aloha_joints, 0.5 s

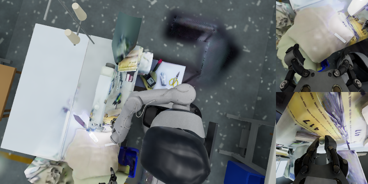R joints -5 -107 -30 -60 -45 -54 62, 399 79 42, 31 -21 -93, 54 84 -1, 18. L joints 103 -69 -137 -112 33 -48 -67, 347 455 196, 74 -29 -60, -36 -93 1, 121. Camera 245 -157 1221, 1 -6 -100, -97 -24 0
[1.794, -1.200, -2.386, -1.960, 0.575, -0.846, -1.167, 1.00, -0.079, -1.862, -0.523, -1.053, -0.778, -0.938, 1.078, 0.15]

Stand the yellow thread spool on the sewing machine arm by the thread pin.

[1.794, -1.200, -2.386, -1.960, 0.575, -0.846, -1.167, 1.00, 0.030, -1.663, -0.409, -1.237, -0.554, -0.802, 1.056, 0.00]
